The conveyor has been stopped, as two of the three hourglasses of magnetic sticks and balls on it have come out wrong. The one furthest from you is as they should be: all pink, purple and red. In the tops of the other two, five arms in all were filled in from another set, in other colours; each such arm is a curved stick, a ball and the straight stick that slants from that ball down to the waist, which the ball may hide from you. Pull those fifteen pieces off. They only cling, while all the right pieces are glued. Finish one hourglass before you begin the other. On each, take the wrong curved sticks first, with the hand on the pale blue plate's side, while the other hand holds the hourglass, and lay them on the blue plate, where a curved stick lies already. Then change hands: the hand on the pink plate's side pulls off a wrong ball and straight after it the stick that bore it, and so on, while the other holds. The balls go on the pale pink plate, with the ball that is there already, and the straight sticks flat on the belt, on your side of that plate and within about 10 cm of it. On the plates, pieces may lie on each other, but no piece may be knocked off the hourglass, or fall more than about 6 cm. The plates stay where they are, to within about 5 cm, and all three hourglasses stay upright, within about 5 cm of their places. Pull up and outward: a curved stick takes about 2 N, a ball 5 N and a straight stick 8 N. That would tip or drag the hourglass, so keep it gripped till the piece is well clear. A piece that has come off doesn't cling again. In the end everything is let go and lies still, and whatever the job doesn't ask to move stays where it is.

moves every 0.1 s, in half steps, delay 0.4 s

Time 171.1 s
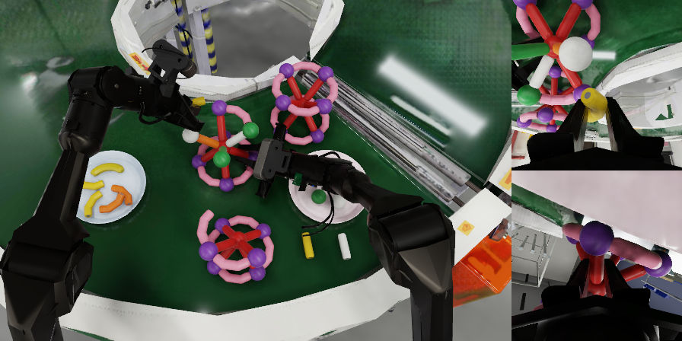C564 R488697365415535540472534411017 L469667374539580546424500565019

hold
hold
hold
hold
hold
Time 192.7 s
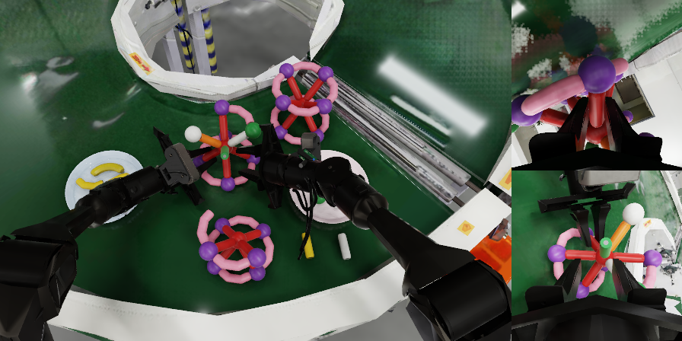C564 R491681349431556546492430571037 L477698365569535563452457576017

R498492500
R498494500
R498496500
hold
hold
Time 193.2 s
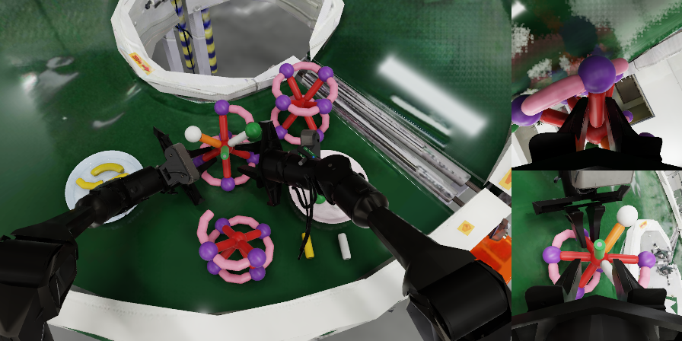C564 R491679350430554547492429570037 L477698365569535563452457576017

hold
hold
hold
R493506505
R484510512
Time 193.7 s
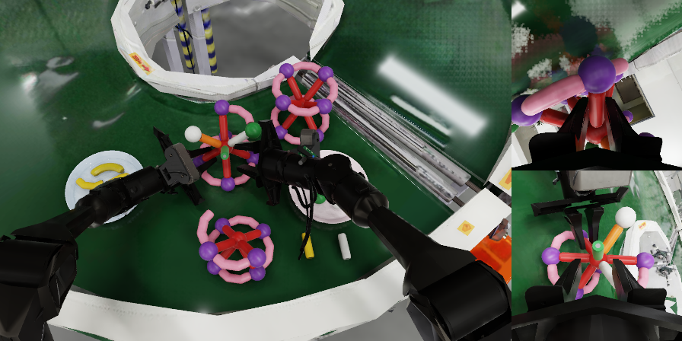C564 R491679350430554547492429570037 L477698365569535563452457576017

R471522520
R460536525
R460542525
R464540526
R475532519
R482526514
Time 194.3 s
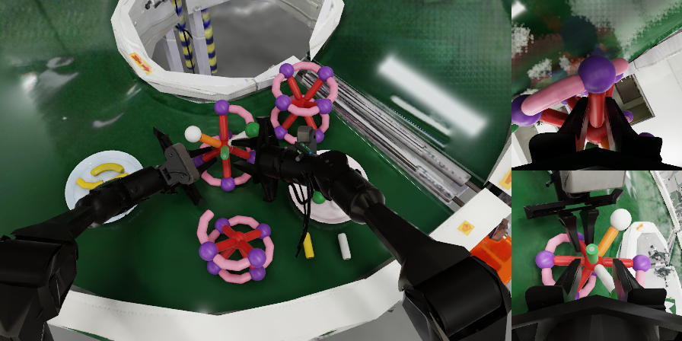C564 R488679352429553547494429570037 L477698365569535563452457576017

R491518509503502496463
R495510505503502496463
R499506504503502496478
R500508500503500496485
R502508502503500496485
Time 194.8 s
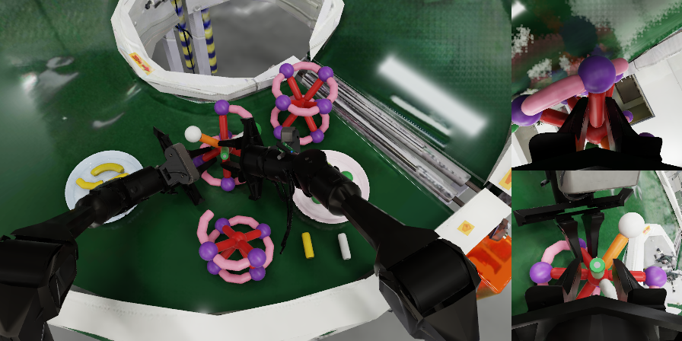C564 R482685355429553546494430571030 L477698365569535563452457576017

R502508502503500496485
R502502498
R503498492
R504488486
R507478481
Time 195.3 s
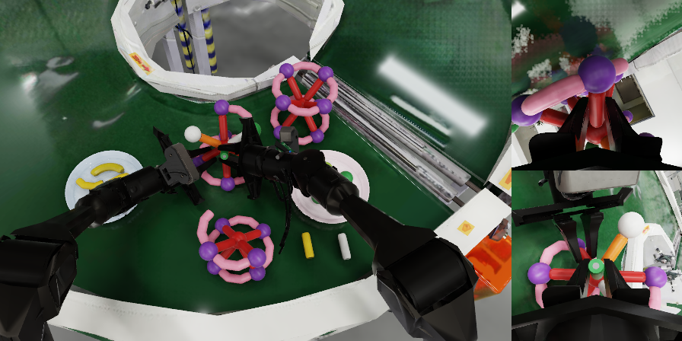C564 R481685356429553547494430571016 L477698365569535563452456576017

R509462475502500500490
R510444473504500503490
R509434477505498505490 L492502503
R505426480507496507490 L485504506496494499490
R500432484507496507490 L481508510496492501490
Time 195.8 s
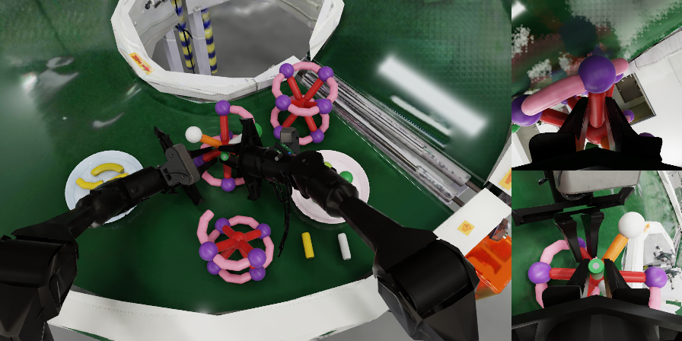C564 R482685355431554548494430571016 L478698365570535563453456577017

R498456488505496505490 L493500505
R499486494 L506498497
R499496496 L509498495
R499496496 L507498495
R499496496 L504498497
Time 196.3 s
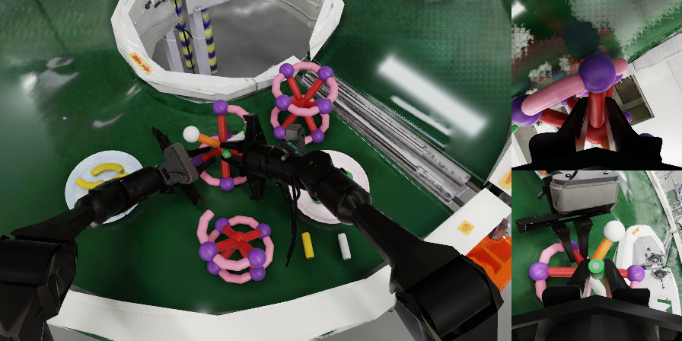C564 R483675352430551549495428569016 L476698365569535564452457576017

R499496496 L504498497
R501496496 L504498497
R500496498 L504498497
L504500497
L504498499
L504498499
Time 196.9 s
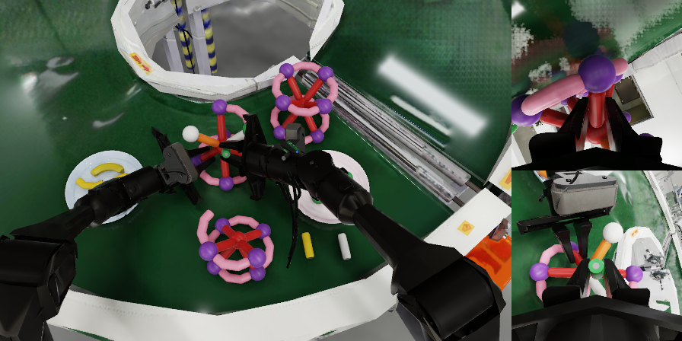C564 R483675352429551549495427569016 L476698365569535564452457576017

L504498499
L502500498
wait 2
R514488500515500490490
R529474498533500480490
R557464497558500457490
R578462502574502441490
R601474497579504422490
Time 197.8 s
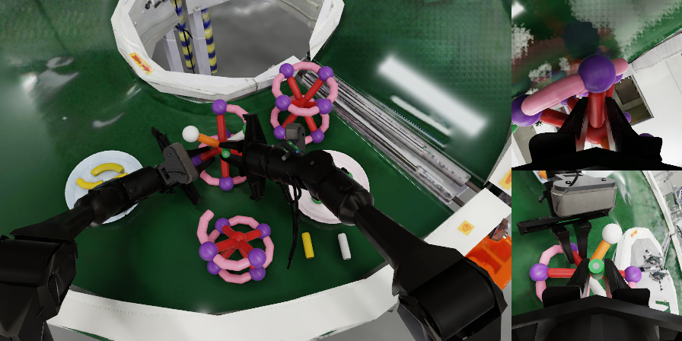C564 R483674351429551549495427568016 L476698365569535564452457576017

R620488494578504409490
R625506486565506408490
R598514491544504423490
R609524484539506414490
R629542469533508403490
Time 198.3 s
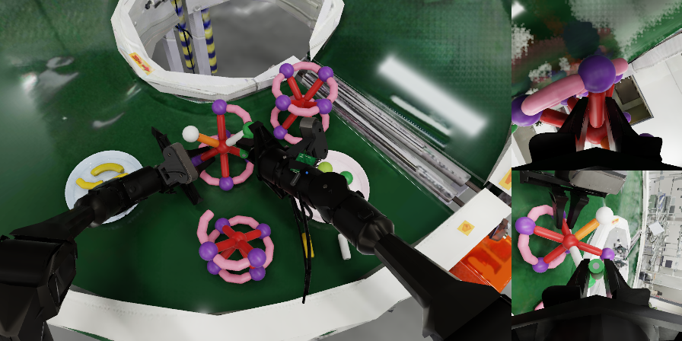C564 R496666349443548567467412534016 L476698365569535564452457576017

R653558456531506389490
R658570450521506388490
R656578448514506391490
R642588446505504402490
R634594447498504411490
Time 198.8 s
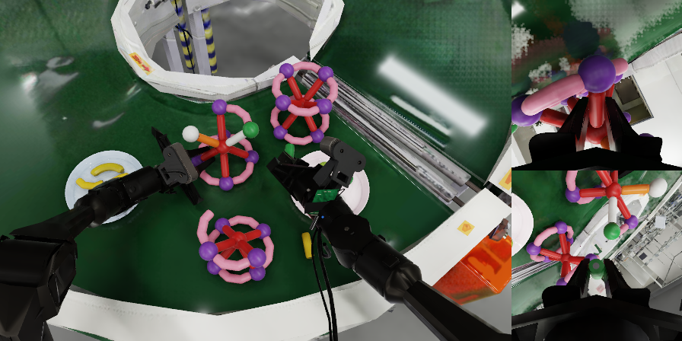C564 R518667343469548582423436509016 L476698365569535564452457576017

R613606452489504430490
R597616454483506445490
R575608464483506461490
R564600470484506470490
R548580486493504477490
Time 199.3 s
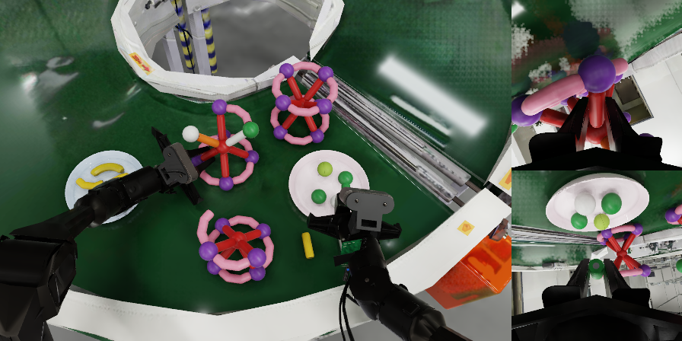C564 R547682329501555583401489508016 L476698365569535564452457576017

R537564497500504482490
R526544505506500485490
R519530509508498485490
R519510511508498485514
R521496511508498483511
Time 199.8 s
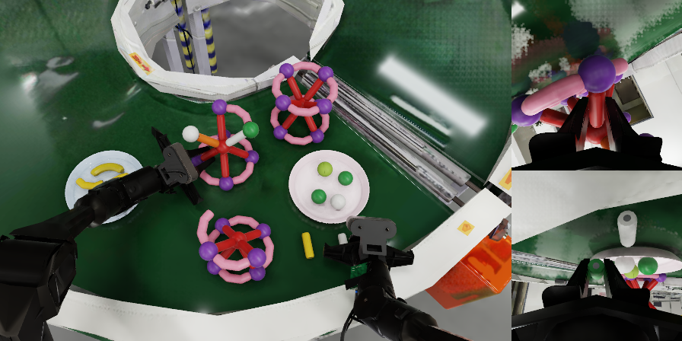C564 R557702320511565575401504511016 L476698365569535564452457576017

R506478485502502498508
R489460460498506512500
R493472465497506510500
R507496481496504497500
R516506500500502488500
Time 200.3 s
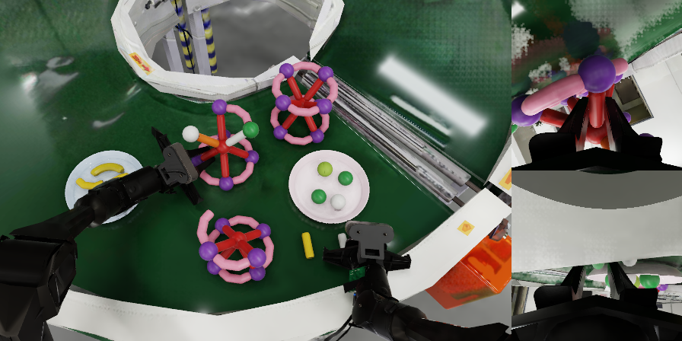C564 R557705320511565575401503511026 L476698365569535564452457576017

R515506506502498482500
R515506508502498482500
R515506508502498482500
R515504508502500484500
R511500506504500488500
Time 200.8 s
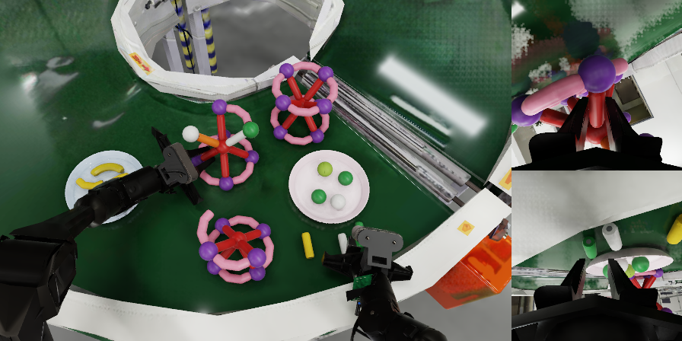C564 R554701314506568574402491516026 L476698365569535564452457576017

R507500505503500492500
R504500503
hold
hold
hold
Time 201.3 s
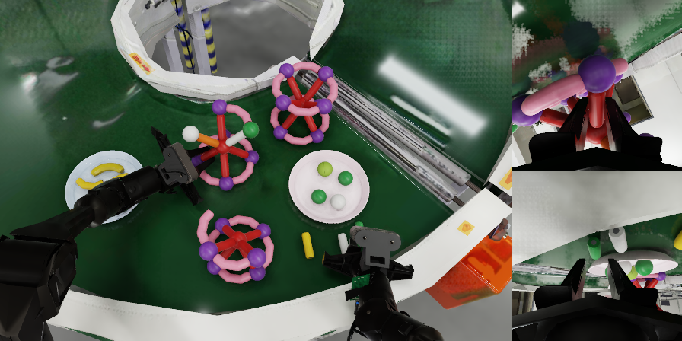C564 R556701315509567574401497515026 L476698365569535564452457576017

R478474515503496506500
R453448532507490511500
R417418552511480522500
R389402560512474530500
R369398563509468540500
